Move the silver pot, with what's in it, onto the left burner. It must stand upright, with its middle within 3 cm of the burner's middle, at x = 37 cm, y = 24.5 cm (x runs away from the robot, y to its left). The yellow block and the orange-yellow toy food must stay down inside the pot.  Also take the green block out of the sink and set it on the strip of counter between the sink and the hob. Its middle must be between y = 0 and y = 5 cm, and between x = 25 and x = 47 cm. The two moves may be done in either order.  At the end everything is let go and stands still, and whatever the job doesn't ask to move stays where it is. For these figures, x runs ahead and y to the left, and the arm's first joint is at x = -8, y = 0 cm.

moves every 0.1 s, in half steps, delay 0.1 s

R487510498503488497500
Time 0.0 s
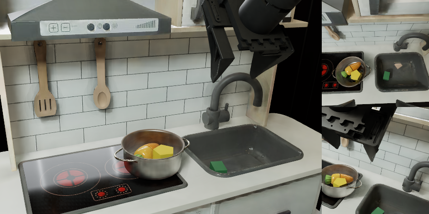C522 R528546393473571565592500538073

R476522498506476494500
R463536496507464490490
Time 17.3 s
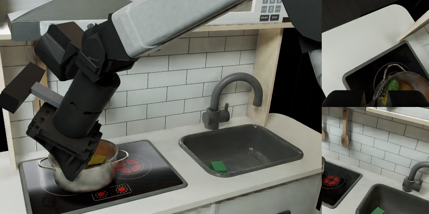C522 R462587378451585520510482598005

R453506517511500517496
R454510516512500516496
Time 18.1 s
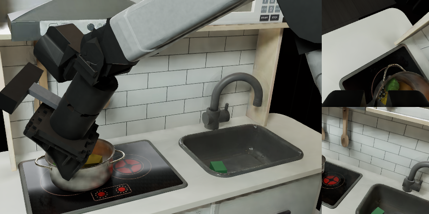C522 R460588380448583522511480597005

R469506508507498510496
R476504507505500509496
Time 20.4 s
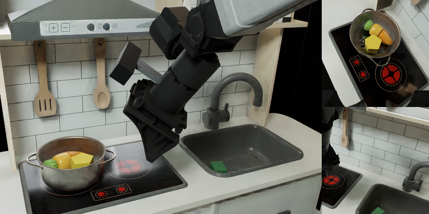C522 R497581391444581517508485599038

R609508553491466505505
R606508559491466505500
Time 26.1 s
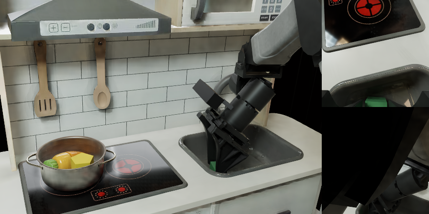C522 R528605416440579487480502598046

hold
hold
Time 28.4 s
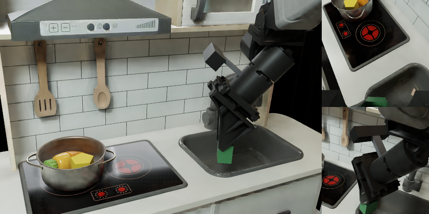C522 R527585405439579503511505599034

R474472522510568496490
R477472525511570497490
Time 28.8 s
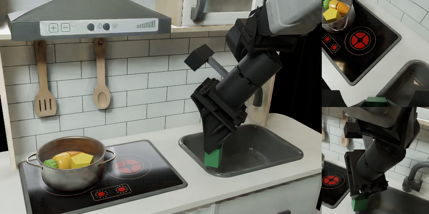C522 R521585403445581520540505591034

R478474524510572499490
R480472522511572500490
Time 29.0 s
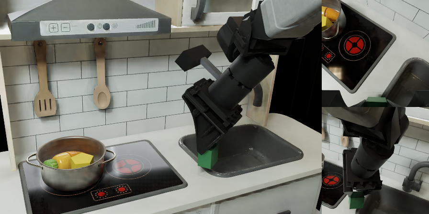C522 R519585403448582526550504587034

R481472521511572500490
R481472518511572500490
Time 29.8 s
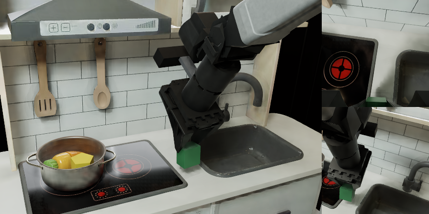C522 R512585404470582548585500552034

R504502510507524502490
R503506509507518502490
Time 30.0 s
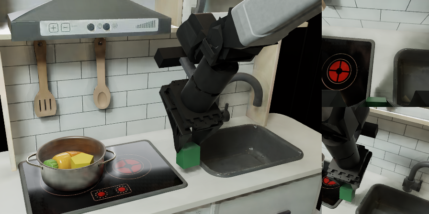C522 R511586404473582550588500548034

R505512509506514500490
R504508507506512500490
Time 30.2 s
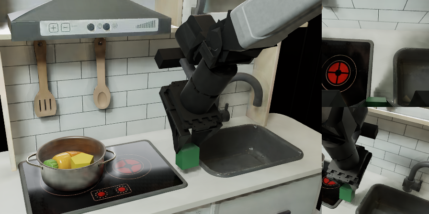C522 R512587403473582551589500546034

R503510509506510500490
R503514509504510499490
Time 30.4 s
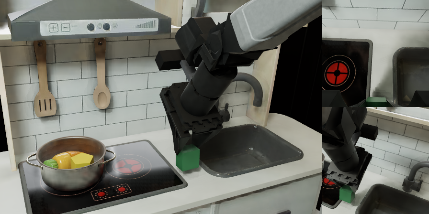C522 R512587404473581552589500546034

R504518507504508499490
R506522506503508497490
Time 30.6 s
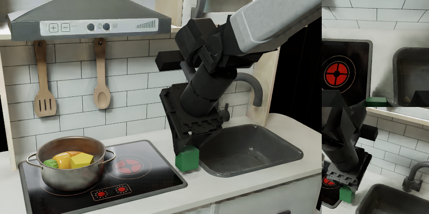C522 R511588404473581553589500545034

R506518506501508499490
R506512506501508499490
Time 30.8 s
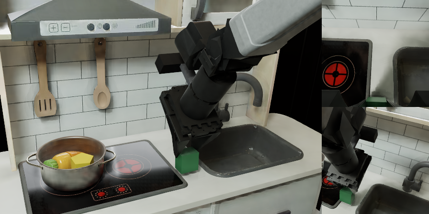C522 R512589404474581553589500545034

R504506507503508500490
R506506506503508500490
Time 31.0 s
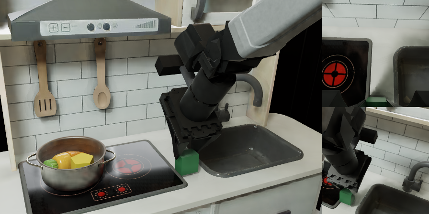C522 R511590404474581553589500545034

R506506503501508499490
R506506503501508499490
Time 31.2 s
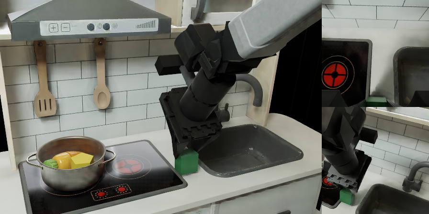C522 R511590404474580553590500545034

R506504503501506499490
R504504502
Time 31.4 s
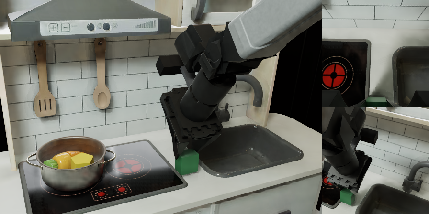C522 R512590404475580554590500543034

hold
hold
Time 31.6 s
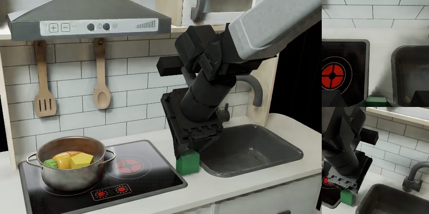C522 R512590404475580554591499542034

hold
hold
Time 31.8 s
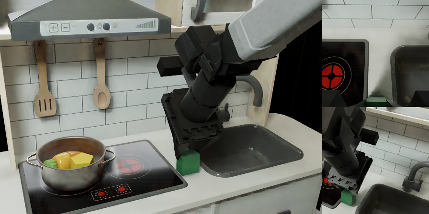C522 R512590405476580555591499542034

hold
R499500499499498499524
R500500500499498499524
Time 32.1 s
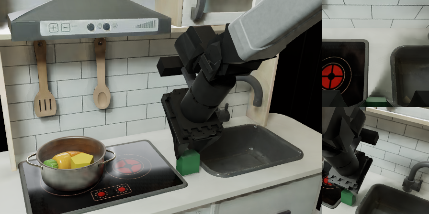C522 R512590405476580555591499542034

R500500500500500500523
hold
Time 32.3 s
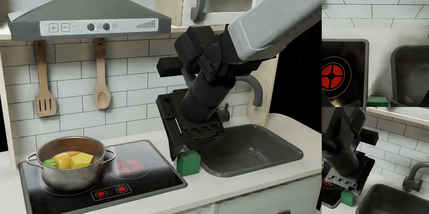C522 R512590405476580554591499542056

hold
hold
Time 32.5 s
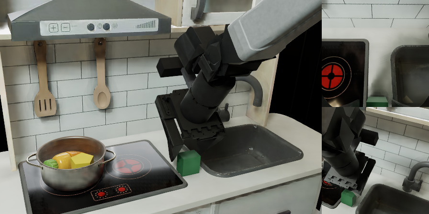C522 R512590405476580554591499542057

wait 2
R505480487506498503500
R510462476511498506500
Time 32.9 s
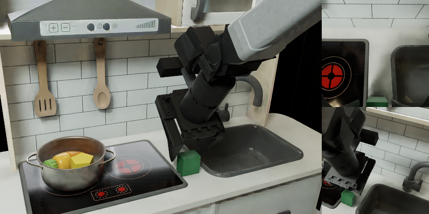C522 R512591404476580554591499542057

R516438462517498509500
R516410462524498513500
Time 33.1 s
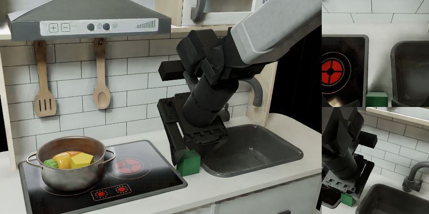C522 R514590400476580554591499542057

R512402469528498515500
R512412472525498515500
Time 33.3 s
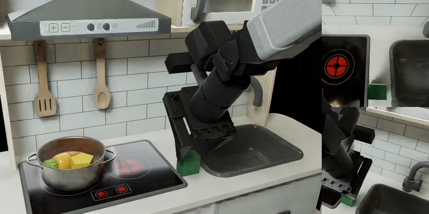C522 R515582397472575560590500543057

R512438475518498510500
R510456479514500506500
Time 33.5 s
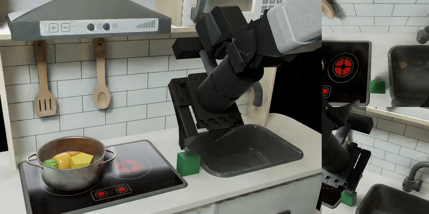C522 R516577395470571564590500543057

R506472486508500503500
R504482490
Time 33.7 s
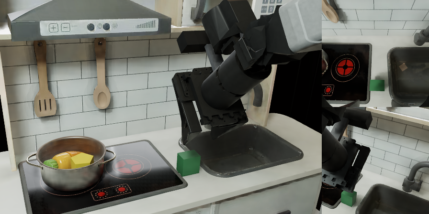C522 R516576395469570565590500543057

R504486496
R504486496
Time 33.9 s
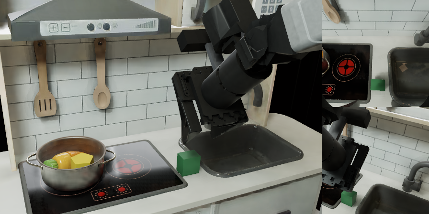C522 R516575394469569565590500543057

R504486496
R504486496
R504488496
R503494494
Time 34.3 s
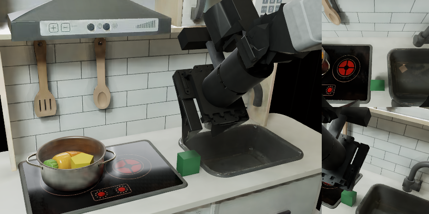C522 R516574394468568566590500543057

R503502494
R503506494
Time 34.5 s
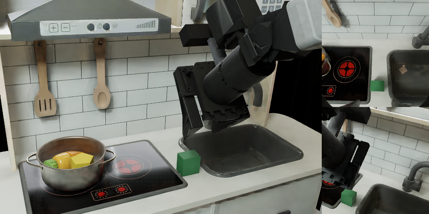C522 R517573394468567567590500543057

R502504496
hold
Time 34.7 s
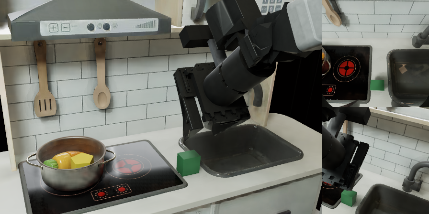C522 R517573394469568567590500543057

hold
hold
hold
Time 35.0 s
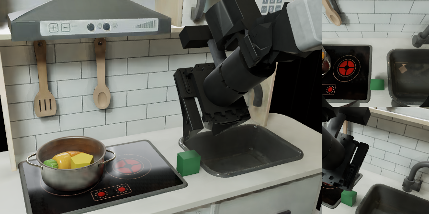C522 R517574394469568566590500543057

hold
hold
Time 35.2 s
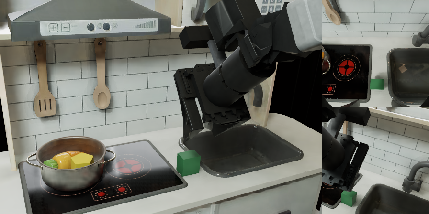C522 R517574394469568566590500543057

hold
hold
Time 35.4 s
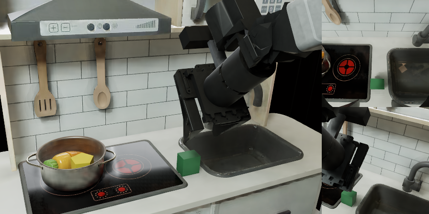C522 R517574394469568566590500543057

hold
hold
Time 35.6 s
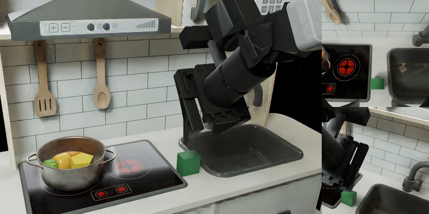C522 R517574394469568566590500543057

hold
hold
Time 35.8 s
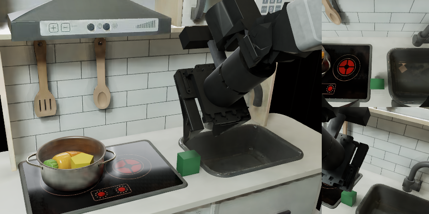C522 R517574394469568566590500543057

done
